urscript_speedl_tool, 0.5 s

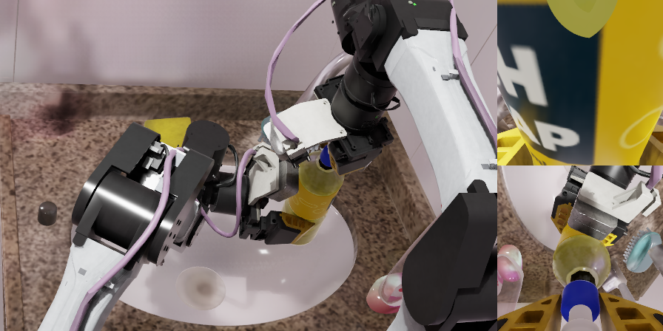R 268 632 644, 6 97 22, -47 -17 87, 25. L 283 787 685, 100 3 4, 3 24 -97, 53. Camera 856, 18 72 67, 97 -25 0

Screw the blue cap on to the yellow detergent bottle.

speedl(in_tool([-0.001, 0.000, 0.041, 0.00, 0.00, 0.00]), a=5) # right
rq_move(201) # right
speedl(in_tool([-0.002, 0.002, 0.000, 0.00, 0.00, -0.01]), a=5) # left
rq_move(153) # left
